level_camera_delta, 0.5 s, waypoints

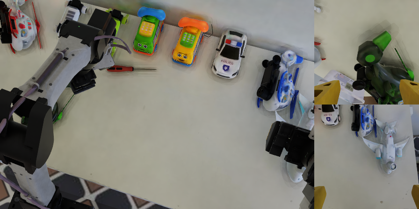R 285 736 155, 14 88 46, 95 2 -31, 94. L -226 954 384, -43 90 10, 41 29 -87, 63. Camera 1061, 0 95 30, 100 0 0

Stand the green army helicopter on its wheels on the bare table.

L476561505494512513499
